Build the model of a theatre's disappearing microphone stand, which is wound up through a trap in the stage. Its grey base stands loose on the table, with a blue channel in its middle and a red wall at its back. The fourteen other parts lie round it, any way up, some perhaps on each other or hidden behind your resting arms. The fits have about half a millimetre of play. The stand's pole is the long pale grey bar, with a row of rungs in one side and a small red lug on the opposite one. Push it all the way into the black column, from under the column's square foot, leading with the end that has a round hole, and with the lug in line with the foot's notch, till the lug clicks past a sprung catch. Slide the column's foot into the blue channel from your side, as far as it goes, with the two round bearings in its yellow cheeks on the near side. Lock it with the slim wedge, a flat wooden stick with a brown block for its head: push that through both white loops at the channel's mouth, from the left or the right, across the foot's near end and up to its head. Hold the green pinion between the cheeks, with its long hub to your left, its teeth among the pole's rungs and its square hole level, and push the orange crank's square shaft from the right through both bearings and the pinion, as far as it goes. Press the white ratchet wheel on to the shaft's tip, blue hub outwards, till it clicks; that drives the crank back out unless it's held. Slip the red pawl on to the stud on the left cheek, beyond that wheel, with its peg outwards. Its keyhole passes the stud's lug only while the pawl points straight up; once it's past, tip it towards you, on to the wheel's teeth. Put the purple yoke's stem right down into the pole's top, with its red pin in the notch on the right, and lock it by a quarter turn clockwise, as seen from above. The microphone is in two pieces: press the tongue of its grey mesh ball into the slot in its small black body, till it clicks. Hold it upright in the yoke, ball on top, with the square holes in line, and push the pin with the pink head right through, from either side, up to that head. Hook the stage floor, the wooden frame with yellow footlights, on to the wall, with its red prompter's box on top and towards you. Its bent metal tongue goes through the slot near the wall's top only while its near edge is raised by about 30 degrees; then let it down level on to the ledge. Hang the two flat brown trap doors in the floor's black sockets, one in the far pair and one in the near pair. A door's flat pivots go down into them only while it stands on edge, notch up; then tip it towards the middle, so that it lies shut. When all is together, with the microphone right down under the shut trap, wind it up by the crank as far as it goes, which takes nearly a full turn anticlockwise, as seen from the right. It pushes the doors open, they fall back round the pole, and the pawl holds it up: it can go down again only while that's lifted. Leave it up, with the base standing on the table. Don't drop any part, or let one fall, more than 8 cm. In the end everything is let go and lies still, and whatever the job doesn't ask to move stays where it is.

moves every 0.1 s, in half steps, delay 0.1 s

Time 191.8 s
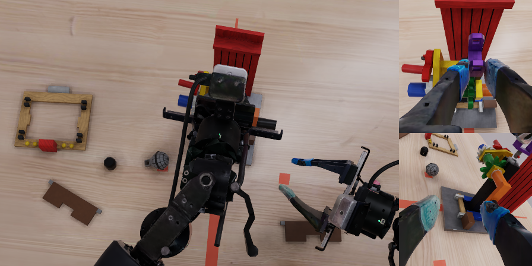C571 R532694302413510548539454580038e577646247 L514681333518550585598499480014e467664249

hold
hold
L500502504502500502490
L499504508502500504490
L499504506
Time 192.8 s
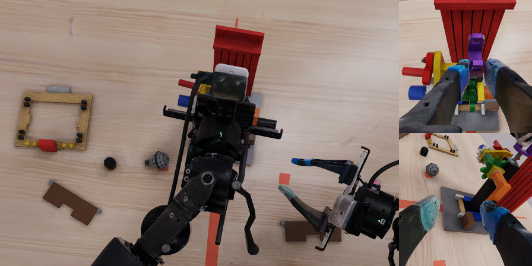C571 R532693302413510548539454580038e577646247 L514682334518549585598501480014e467664250

L498504500
hold
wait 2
L498506500
L498510502496498498490
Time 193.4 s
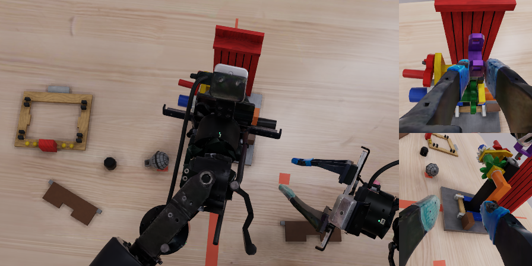C571 R532693302413510548539454580038e577646247 L514682334518548586598501479014e466664250

L498510502
L498504500
L498504500
hold
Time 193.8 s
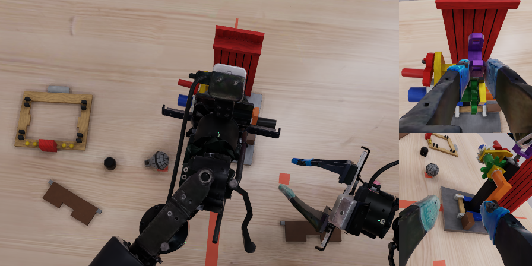C571 R532693302413510548539454580038e577646247 L513683334518549585598500479014e466664250

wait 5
L500502498
L500500498498502502490
hold
hold
hold
hold
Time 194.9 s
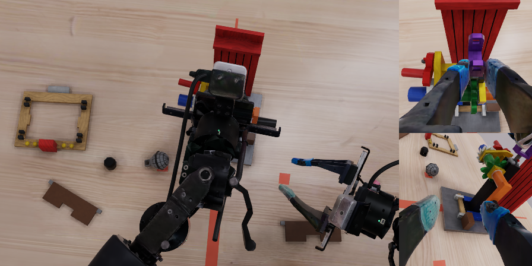C571 R532693302413510548539454580038e577646247 L513683334518550585598500479014e467664250

L502500500
L500500498500498502490
hold
hold
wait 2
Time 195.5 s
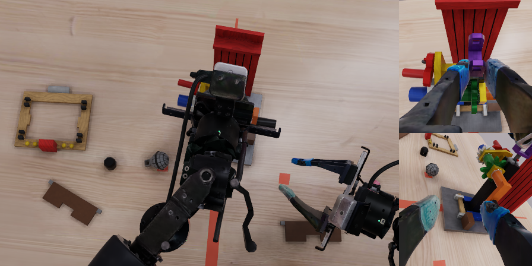C571 R532693302413510548539454580038e577646247 L513683334517550585598501479014e466664250

L500500498500500498490
hold
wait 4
L500504500502500498490
L500510500502498498490
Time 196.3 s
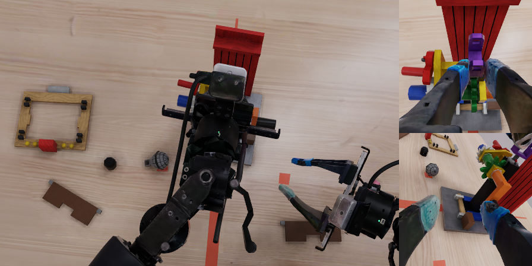C571 R532693302413510548539454580038e577646247 L513683334518550585598500480014e466664250

L500514500
L498518498
L498516500
L498514500
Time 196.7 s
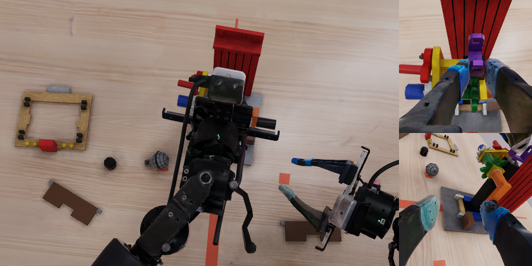C571 R532693302413510548539454580038e577646247 L513686334517549585598500480014e466664249

L500510500e491500507
L498508500e491500507
L500508498
L498508498
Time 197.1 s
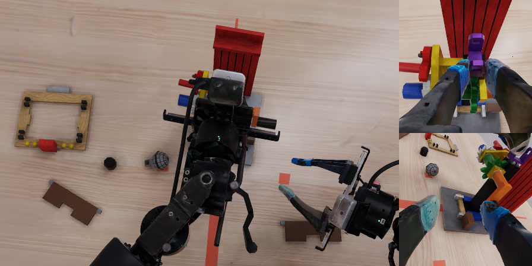C571 R532693302413510548539454580038e577646247 L513686334518548586598499481014e466664250

L498508498
L498508498
L498508498
L500500500500500500490
hold
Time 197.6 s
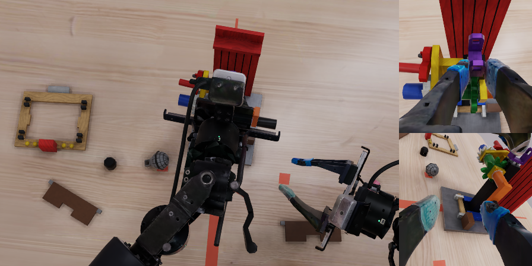C571 R532693302413510548539454580038e577646247 L514686334518548586598500480014e466664250

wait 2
L500502500500500500514
L500502500500500500511
L500500500500500500508
L502494502
L502494500
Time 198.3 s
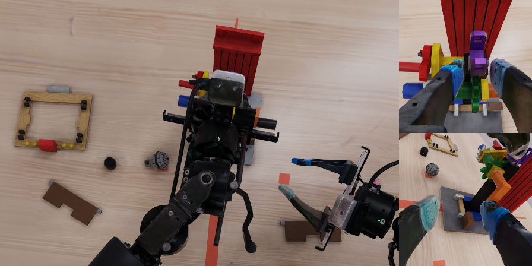C571 R532693302413510548539454580038e577646247 L513686334517549586598500480024e465664249

L502496500
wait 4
R495496513496506504500 L499494492
R489492525493514509500 L497490486
R475484547484526518461 L491482469502502498500
R462476560476534525461 L485476455502504498500
R451472567473538529476 L476470440507508489500
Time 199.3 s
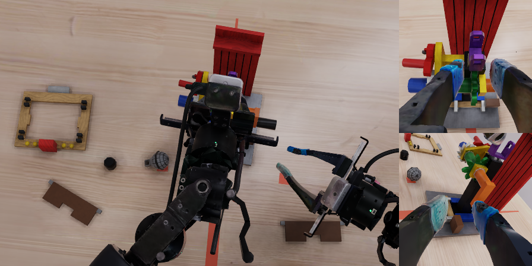C571 R529691313422508563557466575003e575647246 L512682329519547586598498479024e461664245

R447472572471540531500 L467462433512514479500
R449472568473538531500 L451468431517520470500
R452472565475536529500 L437468438521524466500
R467478548482528520500 L429484455521524466500
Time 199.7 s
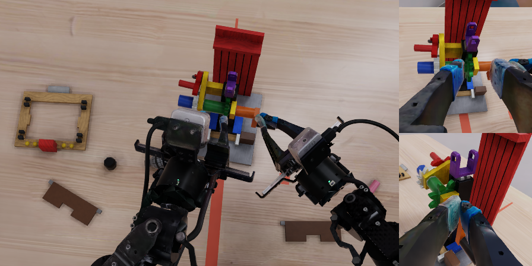C571 R521686328442508581581493559000e571651246 L504674316540530587592480465024e447661233

R475484531487518513500 L429492471523524466500e425452455
R489494513493508507500 L433508489519522470500e450466483
R496500502 L438522502515520472500
L453522513512514481500
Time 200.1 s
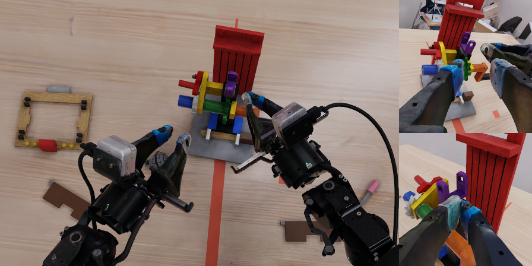C571 R518684332448509585585501552000e568653247 L493672312560504580576465445024e435654227

L466520518509508487500
L485508510503504494500
L492506505
hold
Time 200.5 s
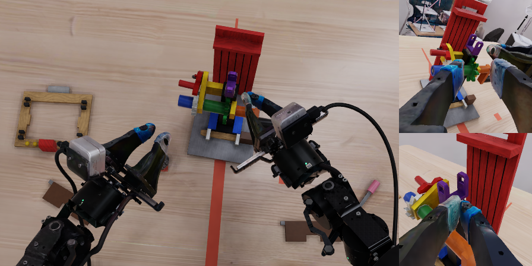C571 R518683332448509585585501552000e567653247 L489675314562498578572463442024e433654229

hold
R490502501
R482502502
R480500500
R484500498
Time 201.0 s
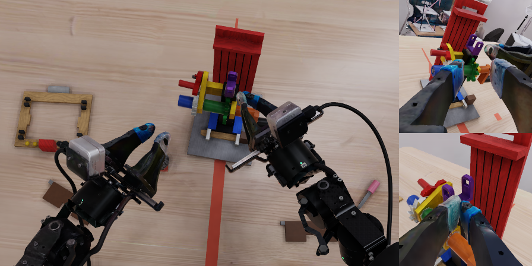C571 R516683332448509585586502552000e566654247 L488675314562498578572463442024e433654229

R486500497
R481500496
R480502498
R480502498
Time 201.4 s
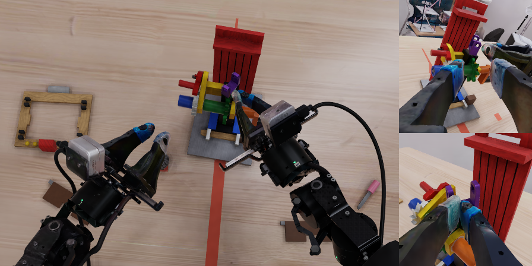C571 R513683333449509585586502551000e565654247 L488675314562498578572463442024e433654229

R484502500
R488502501
R488502501
R488502505
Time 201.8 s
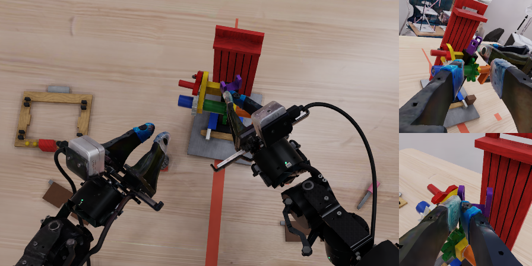C571 R511683332448509585586503552000e564655248 L488675314562498578572463442024e433654229

R489502509
R489500509
R495502509
R499502510
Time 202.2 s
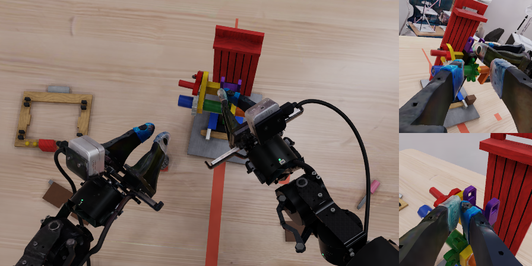C571 R509683334448509585586503552000e562655249 L488675314562498578572463442024e433654229

R501500506
hold
hold
hold
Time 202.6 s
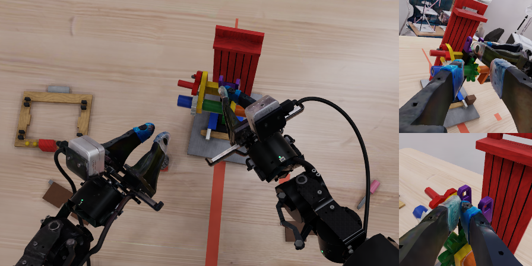C571 R509684335449509585586502551000e562655250 L488675314562498578572463442024e433654230

hold
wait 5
R501498494 L492510501499504506500
R503498486 L484520500497508512500
R515490470506498499500 L464542500494514525518
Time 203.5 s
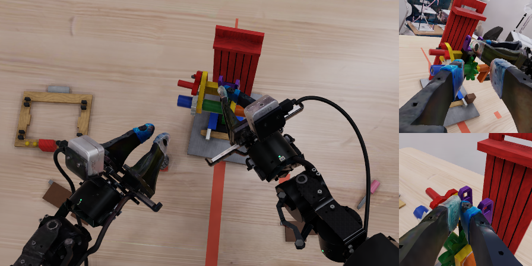C571 R509682334448508585585501552000e564655248 L487676313565500576572465440024e431653231

R528488457510498497500 L452558499492520535518
R553480448514498495500 L440572500490524543510
R565468445518498494500 L436576499491526545500
R567468449519498494500 L435580497489526547500
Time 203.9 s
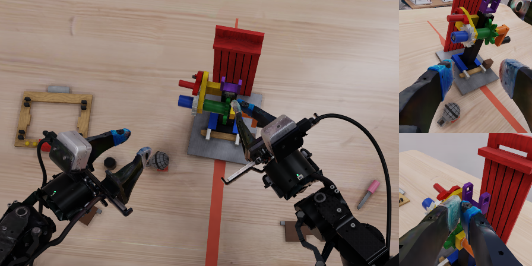C571 R517678325445503583583493555000e571651243 L477689313573523564568479430041e425648237

R564468455519498494500 L435580495489528547500e471474553
R547478467514498495500 L435578497489528547500e478474559
R534486478508500497500 L434578499489528547500
R515492488 L440570500490526543500
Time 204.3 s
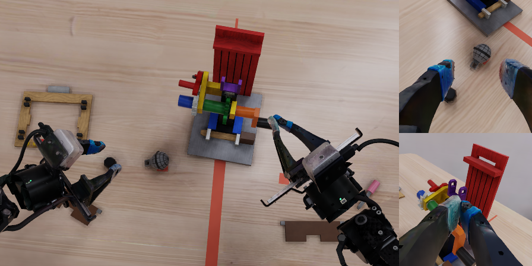C571 R527673318444496582582485555000e578646237 L464706311572553545556494418041e421645246

R506498495 L442564500490522539500
L460546502493516529500
L476530502496512519500e499490534
L494514501499506508500e496488524
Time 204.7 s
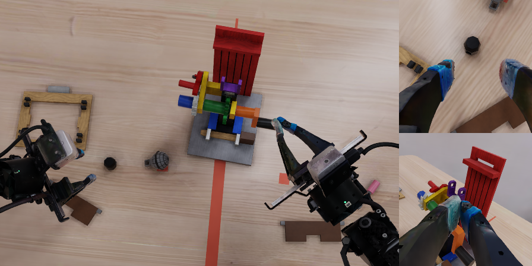C571 R527673317443496582582485556000e579646237 L455716310564569533546500411041e421644252

L496506498
hold
hold
hold
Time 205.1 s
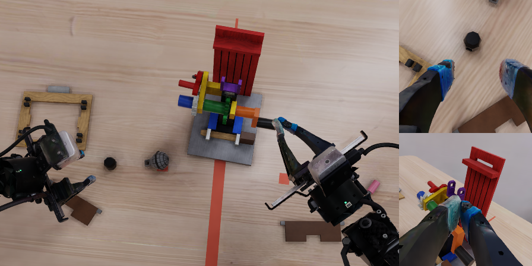C571 R527673317444496582582485555000e579646237 L455716310563570533545501411041e421643254

hold
L511514505498488500495
L519528510498476500495
L529532509498478498500
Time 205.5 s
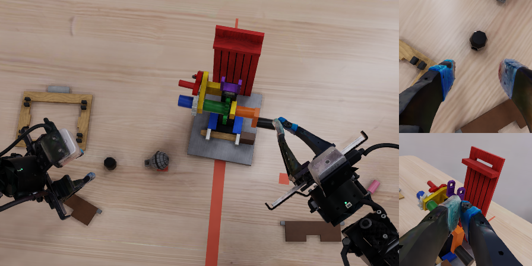C571 R528673317444496583582485555000e579646237 L455718313559571539553502415037e422644254

L529530505498486498500
L519522510500490500500
L513520509e512506517
L511516507e508502521
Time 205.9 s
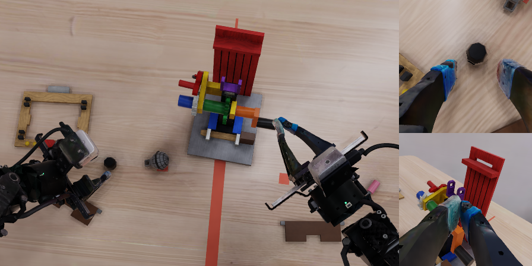C571 R528673317444496583582485555000e579646237 L460724313556572542559501420036e426648255

L511514507
L511510507
L513510507
L511512507
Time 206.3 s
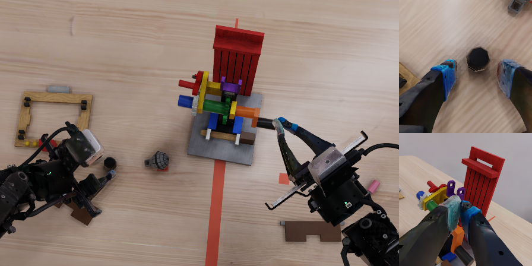C571 R527673317444496583582485555000e579646237 L461726315556572542559501420036e427649257

L509508505
L504504502500500500464
L502504498498502500464
L502504498498502500478
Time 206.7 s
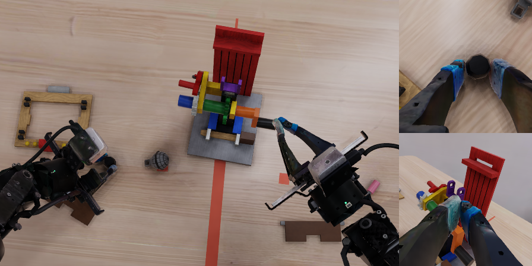C571 R527673317444496583582485555000e579646237 L462726316556571542560501420020e429650258

L502504500500500500480
L502504498500500500480
L502502498500502500480
hold
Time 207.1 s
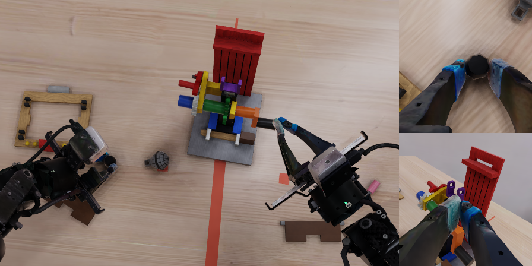C571 R528673317444496583582485555000e579646237 L462726316557571542559501419020e429650258

hold
hold
hold
L500492498
L500482498
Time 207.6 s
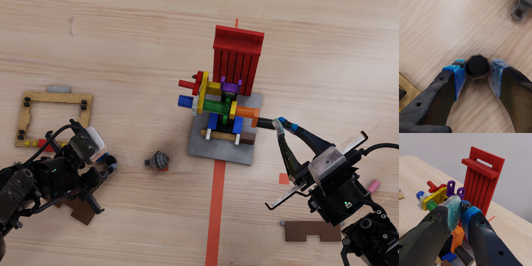C571 R528673317444496583582485555000e579646237 L463726316557571542559501419020e428649258

L496466498500502504490
L490454501503504510490
L481460496508516519490
L475472489509524529490
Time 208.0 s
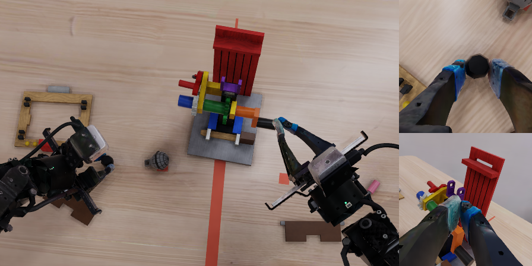C571 R528673317444496583582485555000e579646237 L461721314553575539553506416020e424645256

L464486484508530539490
L464492480508534541490
L464494480510534543490
L464492484510534543490
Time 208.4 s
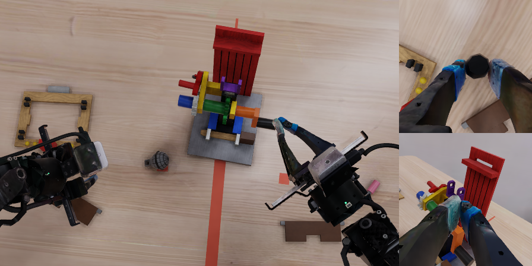C571 R528673317444496583582485555000e579646237 L454721310538586533532521408020e419640255

L466492481510534541490
L466492481510534541490
L466494479508534543490
L466494479508534543490
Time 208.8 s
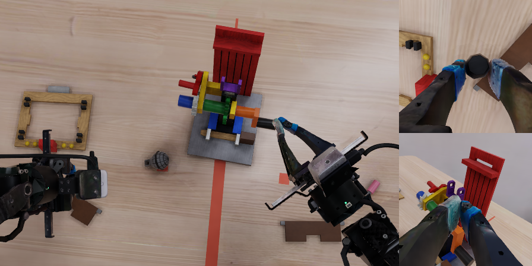C571 R528673317444496583582485555000e579646237 L444721305513594532495533406020e416636254

L468494479508534541490
L466494477508532541490
L465496475508532543490
L465498473506534544490
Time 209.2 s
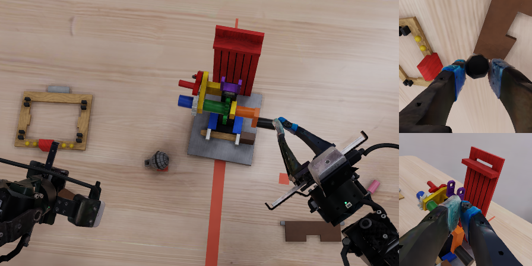C571 R528673317444496583582485555000e579646237 L436719302491592539462533414020e415634254

L467500471504534544490
L463498474504532544490
L465498473504532542490
L465500471506534542490
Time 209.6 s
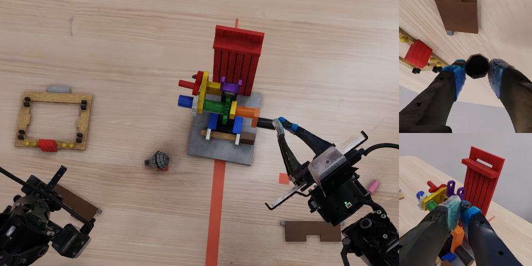C571 R528673317444496583582485555000e579646237 L427719298473583548433520428020e415634252

L467504473506530540490
L467510471504526540490e506520475
L478518480503520528490e510526475
L482526482500510516490
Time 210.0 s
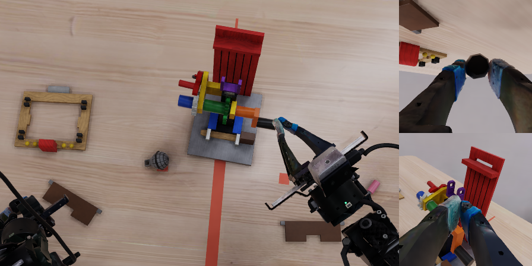C571 R528673317444496583582485555000e579646237 L421720294463572559417503444020e416637250

L489522493499504508490
L498518498
L502510500
L500504500
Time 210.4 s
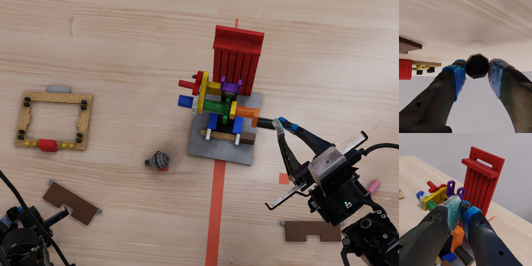C571 R528673317444496583582485555000e579646237 L420723293461571559416499446020e417640249

hold
hold
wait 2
L500506500491498493490
L502512500483498488490
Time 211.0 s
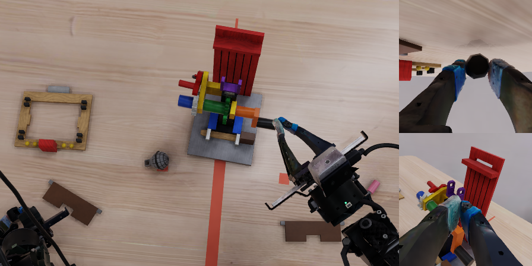C571 R528673317444496583582485555000e579646237 L421724292463573557416499446020e418640249

L496506504491500493490
L496506504
L500510500e505510487
L500510500e507512487
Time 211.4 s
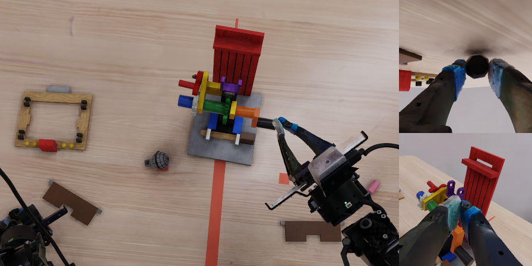C571 R528673317444496583582485555000e579646237 L420726294465576555415500447020e417639249

L500500500500500500490
L500500500
hold
hold
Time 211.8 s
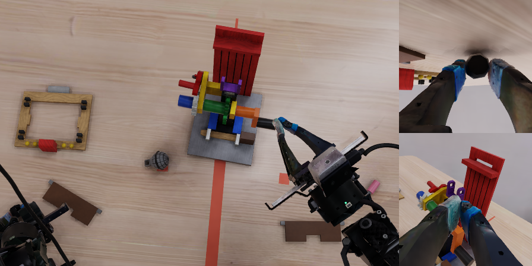C571 R528673317444496583582485555000e579646237 L420726294465575556415500447020e418640249

L500502498500498500514
L500502498500498498511
L500500498500500500508
hold
hold
